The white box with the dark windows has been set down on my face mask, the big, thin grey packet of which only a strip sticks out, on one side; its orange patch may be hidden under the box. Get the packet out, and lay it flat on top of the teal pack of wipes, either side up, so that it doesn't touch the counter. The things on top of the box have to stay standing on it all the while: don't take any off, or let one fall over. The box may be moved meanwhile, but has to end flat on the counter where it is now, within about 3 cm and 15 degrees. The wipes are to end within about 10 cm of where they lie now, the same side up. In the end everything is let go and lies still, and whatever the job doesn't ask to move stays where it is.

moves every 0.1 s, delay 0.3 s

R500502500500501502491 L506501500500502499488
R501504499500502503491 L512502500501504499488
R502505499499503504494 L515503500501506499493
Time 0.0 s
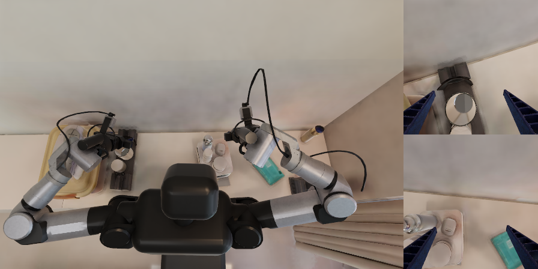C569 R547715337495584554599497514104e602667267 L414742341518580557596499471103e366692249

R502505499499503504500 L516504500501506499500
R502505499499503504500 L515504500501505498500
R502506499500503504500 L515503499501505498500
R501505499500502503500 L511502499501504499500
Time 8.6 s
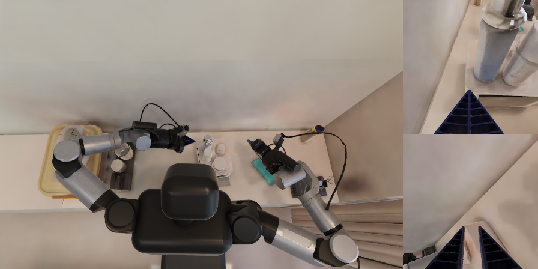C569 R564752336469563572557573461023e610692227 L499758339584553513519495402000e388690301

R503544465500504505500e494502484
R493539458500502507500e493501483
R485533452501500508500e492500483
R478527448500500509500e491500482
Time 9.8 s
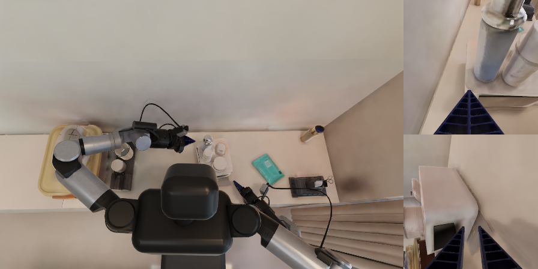C569 R546781291455545577530589465023e601692209 L499758339584553513519495402000e388690301

R496498495e499499499
hold
hold
hold
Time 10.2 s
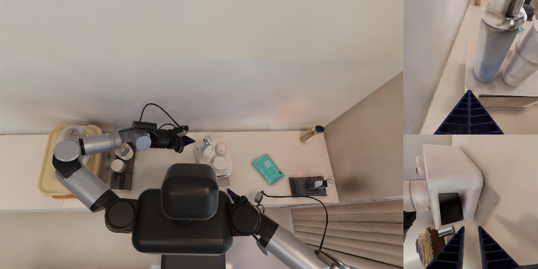C569 R538778283450540576523591467023e599691207 L499758339584553513519495402000e388690301

hold
R499505501498500500500 L505504501
R497510503498500499500 L509507502501500500500
R497508504 L507506502
R497506503499500499500 L506505502502500500500
R497508503498500498500 L507505503
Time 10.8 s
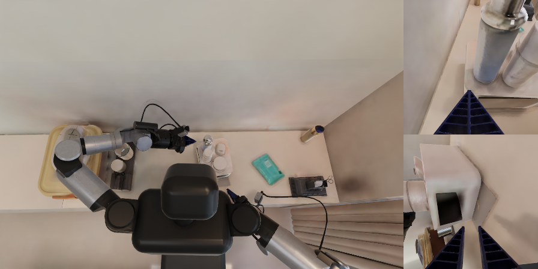C569 R538780283450542576523591465023e599691207 L500759339584553513519495402000e389690302

R496507504 L508506502
R497503503 L504503503
R498504502499500499500 L503503502501499501500
R498506502 L504504503
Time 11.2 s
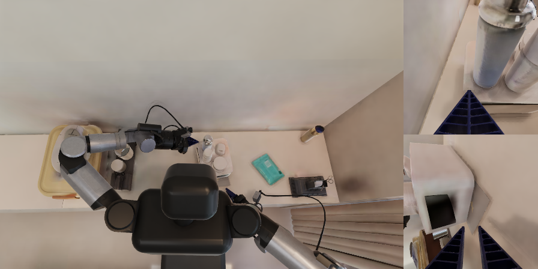C569 R537783284451544575524590463023e599694206 L503761339584553514518497402000e392690305

R496505504499500499500 L506504500502501500500
R497505503 L505504502
R497502502499500500500 L503504502
R498503502 L502504502
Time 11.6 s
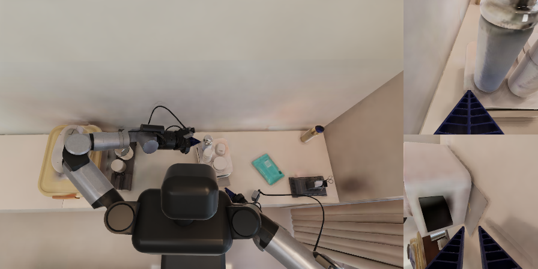C569 R537785284452546574525589461023e598697205 L505762339584553515519498402000e395689307

R498503503 L502504502
R498504503499500500500 L502503502e506495503
R498504502 L501503502501499501500e506495503
R498502501 L500502502
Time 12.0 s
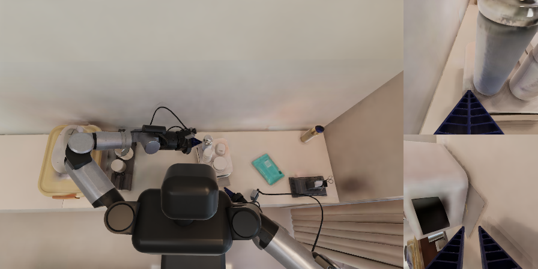C569 R536787285452547574526588460023e598698205 L507764340584552515518499402000e397689308

R498501502 L501501500
R499502502 L501502500
R499503502 L501503501
R498504502 L500503502
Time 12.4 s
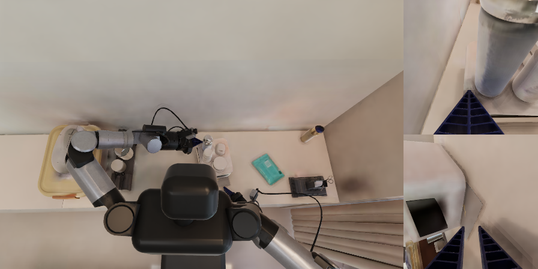C569 R535788286452548573526588459023e598700205 L508765340583553516519500402000e399687309

R498504502 L500504502
R499503501 L500503502
L499503502
L499504502
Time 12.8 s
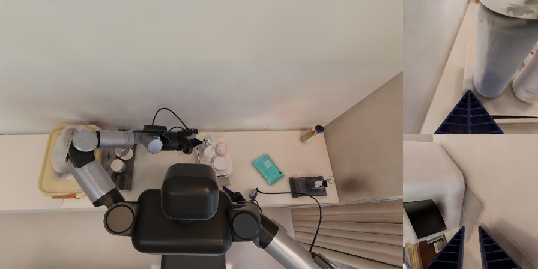C569 R535789286452548573526588459023e598702205 L508766340583553516519500402000e400688309

L499505503
L498506502
L498505501
L498504499
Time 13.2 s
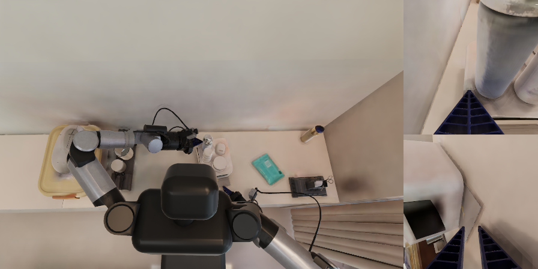C569 R535789287452548573525588460022e598702205 L509766341584552516519500402000e400689310

L498504499
L498504499
L498504499
L498503499
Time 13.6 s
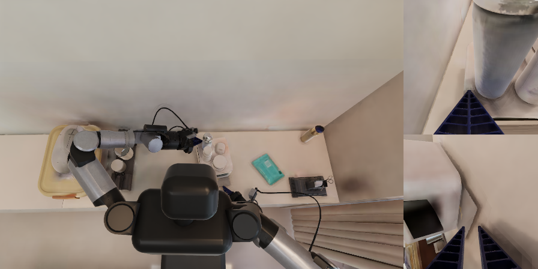C569 R535789287452548573525588460021e598703205 L509767342584552517519501402000e399690310

L498503499
L498503499
L498503499
L498503499
L498503499
L498503499
L498503499
R498501503 L498504499
R496501506 L498504499
R495501506 L498504499
R496501505 L498505499
R496501505 L498505499
R497501505 L497505499
R497501504 L497505499
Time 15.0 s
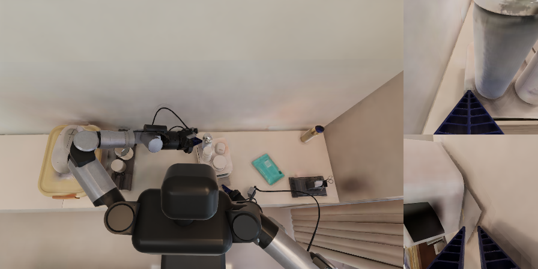C569 R533790289452547574526588460020e598705205 L509767342584552517519501402000e399690310

R497501504 L497506498
R496501504 L497506498
R496501505 L497506498
R498501502499500499495 L497506497
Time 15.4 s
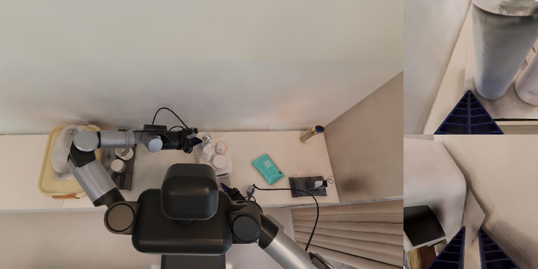C569 R532790291452547574526588460020e597707204 L508767342584552517519501402000e399690310

R501501499499500499495 L497506497
R501500498499500499491 L497507497
R501499498499500499493 L497507497
R501498498500500500488 L497507497
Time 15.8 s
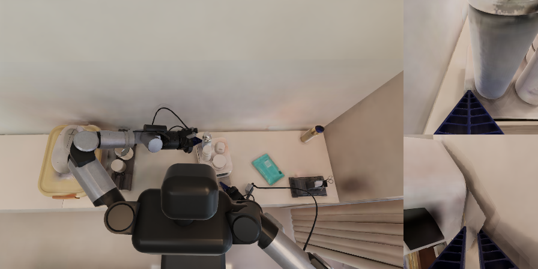C569 R531790292452548573526588459016e597709204 L508767342584552517519501402000e399691310

R501497498500500500489 L497507497
R502497493501499500491 L497507496
R503497488501499501491 L497507496
R504498485502500501492 L497507496
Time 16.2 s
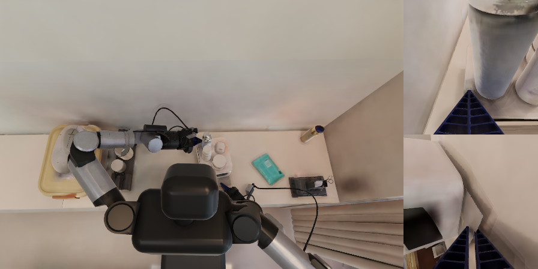C569 R532790292453550573527587458010e597707204 L508767342584552517519501402000e399691310

R504497486 L497507497
R504497486502500502493 L497507497
R504496486 L497507497
R504496486502499501493 L497507497
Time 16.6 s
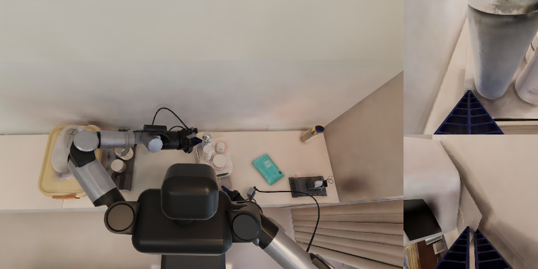C569 R533790287452548573526588460008e597704204 L509767342584552517519501402000e399691310

R504496486502500501494 L497507497
R504497486502500501494 L497507496
R504496486502500502494 L497507496
R504496486 L497507497
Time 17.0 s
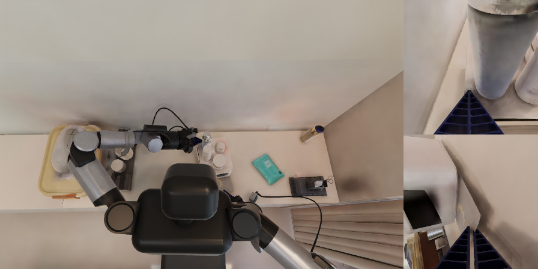C569 R535789282451545575525589462007e597700204 L509767342584552517519501402000e399691310

R504496486502500501495 L497507497
R504496486502499501495 L497507497
R505497486502499501495 L496507497
R505497486502500501495 L496507497
